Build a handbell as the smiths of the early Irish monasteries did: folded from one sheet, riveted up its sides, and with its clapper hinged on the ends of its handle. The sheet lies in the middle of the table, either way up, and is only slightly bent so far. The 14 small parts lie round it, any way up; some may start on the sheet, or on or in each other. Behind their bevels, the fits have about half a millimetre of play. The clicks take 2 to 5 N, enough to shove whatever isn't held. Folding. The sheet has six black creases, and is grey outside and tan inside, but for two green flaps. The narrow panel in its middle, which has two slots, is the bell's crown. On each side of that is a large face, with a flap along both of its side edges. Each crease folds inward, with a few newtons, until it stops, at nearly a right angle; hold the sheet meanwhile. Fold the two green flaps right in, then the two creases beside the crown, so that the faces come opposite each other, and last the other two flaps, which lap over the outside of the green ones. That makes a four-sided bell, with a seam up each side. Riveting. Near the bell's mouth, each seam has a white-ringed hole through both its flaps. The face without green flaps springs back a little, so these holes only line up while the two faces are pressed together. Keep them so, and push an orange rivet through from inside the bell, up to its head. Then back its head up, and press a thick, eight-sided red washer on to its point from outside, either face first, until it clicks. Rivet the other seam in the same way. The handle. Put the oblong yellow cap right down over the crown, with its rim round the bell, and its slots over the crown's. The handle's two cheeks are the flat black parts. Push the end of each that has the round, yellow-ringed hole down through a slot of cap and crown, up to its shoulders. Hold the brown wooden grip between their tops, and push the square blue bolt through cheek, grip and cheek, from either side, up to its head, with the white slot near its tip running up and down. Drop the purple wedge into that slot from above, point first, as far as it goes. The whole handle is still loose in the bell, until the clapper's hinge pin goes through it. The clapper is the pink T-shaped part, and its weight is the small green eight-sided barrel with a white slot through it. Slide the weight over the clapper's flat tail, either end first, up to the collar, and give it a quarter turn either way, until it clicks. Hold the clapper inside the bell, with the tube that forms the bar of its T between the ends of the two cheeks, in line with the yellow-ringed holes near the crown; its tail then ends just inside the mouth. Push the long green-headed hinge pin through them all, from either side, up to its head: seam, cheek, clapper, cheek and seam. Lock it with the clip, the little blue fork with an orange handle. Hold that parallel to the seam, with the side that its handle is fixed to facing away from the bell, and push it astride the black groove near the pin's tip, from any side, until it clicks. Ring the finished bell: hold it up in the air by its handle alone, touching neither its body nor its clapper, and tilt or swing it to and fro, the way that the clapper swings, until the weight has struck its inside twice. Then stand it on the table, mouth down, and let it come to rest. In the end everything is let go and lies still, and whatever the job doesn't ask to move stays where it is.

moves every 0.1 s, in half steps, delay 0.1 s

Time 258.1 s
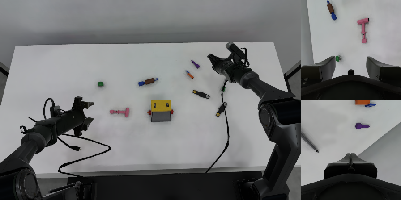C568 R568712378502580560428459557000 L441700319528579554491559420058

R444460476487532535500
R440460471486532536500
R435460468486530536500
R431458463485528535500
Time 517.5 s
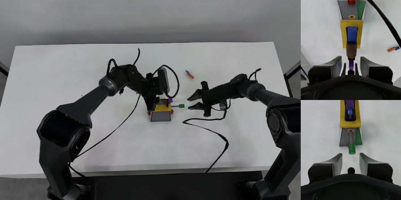C568 R537715331437578497499503600030 L506697329553585503494500600035

R494502498
R494502498
R496502500
hold
hold
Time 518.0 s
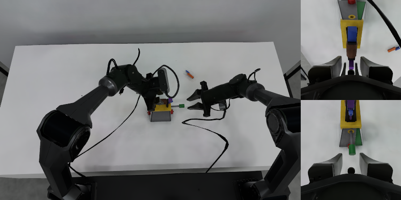C568 R537715331437578497498502600030 L506697329553585503494500600035

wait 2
R490512501498500499500 L504516500
R481520500 L508526503
R478524500498502499500 L512532503
R482518503 L513526501499502497500
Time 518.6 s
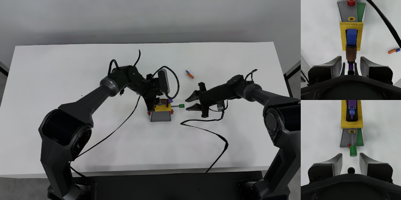C568 R534718331438578496497503600030 L506700330552586503494500600035

R486514503 L513518501
R489512502 L512514500
R489512502 L512514500
R489512502 L510512499
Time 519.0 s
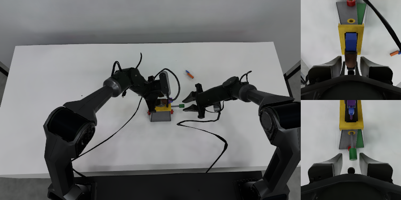C568 R532720331438578497498503600030 L508704330552585502495500600035

R491510503 L510510499
R491510503 L510510499
R493504503 L509506501
R497500505 L507502500
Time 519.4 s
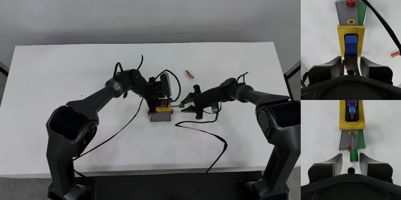C568 R531722330438578496498503600030 L508706330552585502495500600035

R500498504 L506498499
R500498504 L504496500
R500498504 L504496500
R500498504 L504496500
R500498504 L504498500
R500498504
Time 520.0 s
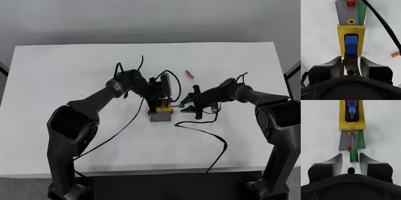C568 R531722330438578496498503600030 L509706330553585502495500600035

hold
hold
hold
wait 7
R500500500499500502469 L500498500500500500465
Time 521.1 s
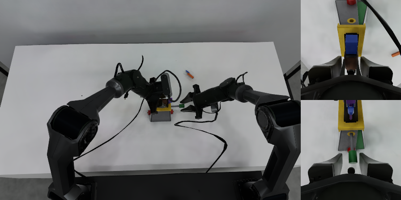C568 R530722331438578497498503600030 L509706330553585502495500600035

R500500500499500502469 L500498500500500500465
R500500500500500500485 L500498500500500500479
R498500499500500500486 L500500500500500500479
R498500499499500502486 L500500500500500500479
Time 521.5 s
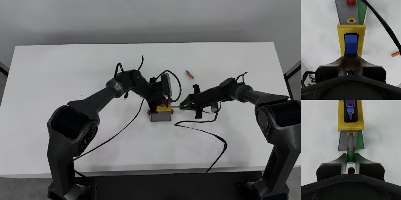C568 R530722331438578497498503600014 L509706330553585502495500600021

R500500500500500500486
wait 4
L497504498499500502490
L496510495498502503490
L494514494
L494512494
L494512494
L494512494
L494512494
L494512494
L494512494
L494510494
L496510495
L496510495
L496508495
L496508495
L496508495
L496508495
L498508496
L498506496
L498506496
L498506496
L498506496
L498506496
L498506496
L498506496
L498506496
L498506496
L498506496
R502500501499500502490 L498506496
L498506496
R500502500500498504490 L498506496
L498506496
L498506496
R500502500498498506490 L498506496
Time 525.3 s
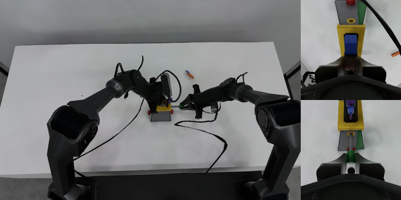C568 R530722331437578497498502600014 L509706330553585503495500600021

R500502500498498506490 L498506496
L498506496
L498506496
R500500500500498504490 L498506496
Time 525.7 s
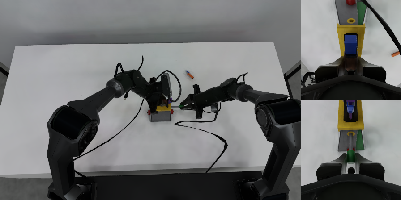C568 R530722331436576496497503600014 L509706330553585503495500600021

L498506496
L498506496
R500500500 L498506496
R500500500500498504490 L498506496
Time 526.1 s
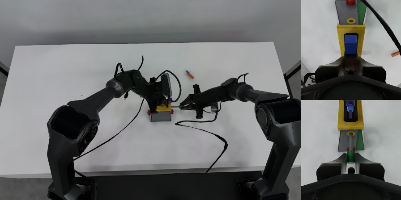C568 R530723331435575495496503600014 L509706330553585503495500600021

L498506496
L498506496
L498506496
R494500498 L498506496
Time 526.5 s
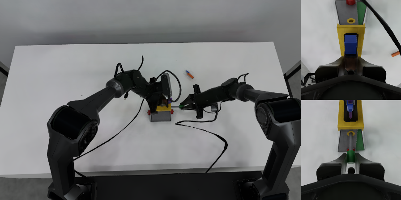C568 R530723331433574495496503600014 L509706330553585503495500600021

R489500498 L498506496
R487500499 L498506496
R486500500 L498506496
R481500500 L498506496
R478500500 L498506496
R475500498 L498506496
R472500499 L498506496
R472500499 L498506496
R471500498 L498506496
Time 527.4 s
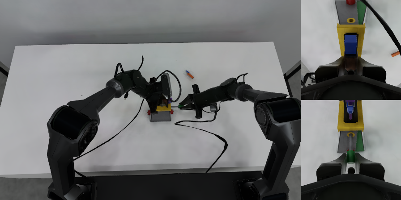C568 R529723332433574495495503600014 L509706330553585503495500600021

R471500498 L498506496
R471500498 L498506496
R468500498 L498506496
R468500498 L498506496
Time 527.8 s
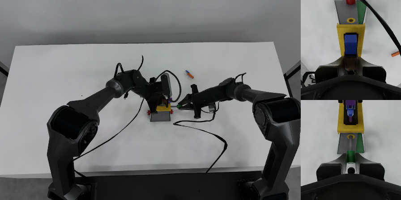C568 R528723332433575495495502600014 L509706330553585503496500600021

R471500498 L498506496
R473500497 L500506496
R474500495 L500506496
R476500497 L500506496
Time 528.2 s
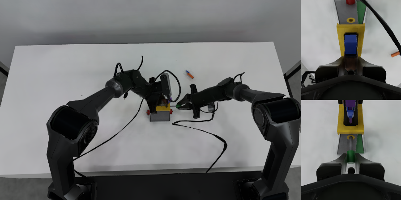C568 R527723332434575495495502600014 L508706330552585503495499600021

R479502496 L503508495
R483502496 L504506493
R486502496 L507506493
R487502494 L507506493
